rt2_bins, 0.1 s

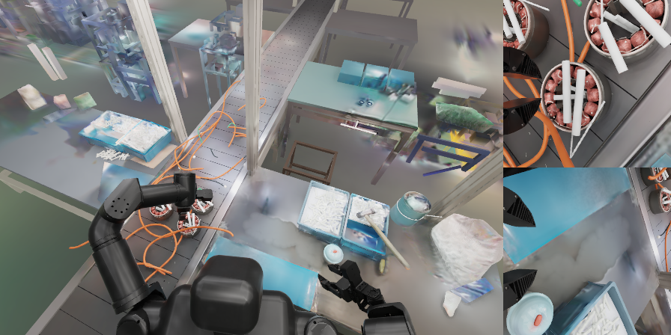R 225 -336 155, 54 45 -71, 64 -77 0, 52. L 452 310 109, -9 27 -96, -95 -30 0, 23. Camera -53 -64 1149, 62 4 -78, 7 -100 0

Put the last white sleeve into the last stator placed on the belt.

0 128 128 128 128 128 128 114 132 151 137 111 122 129 115
